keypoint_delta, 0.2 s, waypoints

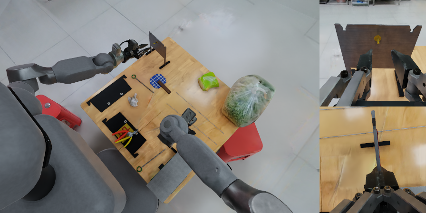R 117 923 258, 23 94 25, 74 0 -67, 4. L -68 928 761, 73 30 61, 64 0 -77, 28. Camera 1111, 0 93 38, 100 0 0

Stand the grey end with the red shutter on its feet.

R502502499502499498495500504 L500500500503500496497500503
